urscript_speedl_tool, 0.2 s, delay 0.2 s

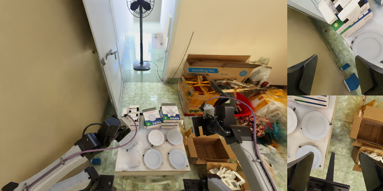R 325 606 314, -13 77 63, 98 0 21, 87. L -157 620 335, 20 57 80, 70 49 -52, 74. Camera 837, 0 72 69, 100 0 0

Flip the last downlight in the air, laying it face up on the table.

speedl(in_tool([0.000, 0.000, 0.000, 0.00, 0.00, 0.00]), a=5) # right
rq_move(0) # right
speedl(in_tool([-0.029, -0.146, -0.026, -0.02, -0.32, -0.77]), a=5) # left
rq_move(4) # left
